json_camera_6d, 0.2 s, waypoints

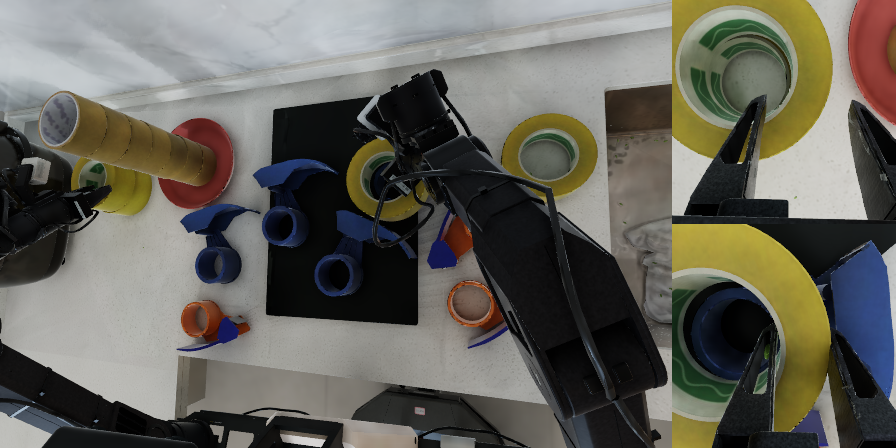R 113 -112 631, -5 -23 97, 65 -75 -15, 28. L -490 -69 819, 31 -49 81, 93 -1 -36, 48. Camera 719, -34 -10 -93
{"right": {"position": [0.113, -0.112, 0.631], "rotation": [-0.760, -0.622, -0.189, 0.648, -0.748, -0.146], "gripper": 0.028}, "left": {"position": [-0.490, -0.069, 0.819], "rotation": [-0.183, -0.869, -0.459, 0.934, -0.007, -0.358], "gripper": 0.048}}

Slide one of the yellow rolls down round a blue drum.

{"right": {"position": [0.120, -0.110, 0.643], "rotation": [-0.761, -0.627, -0.168, 0.648, -0.745, -0.157], "gripper": 0.000}, "left": {"position": [-0.490, -0.069, 0.819], "rotation": [-0.178, -0.867, -0.466, 0.934, -0.001, -0.357], "gripper": 0.048}}
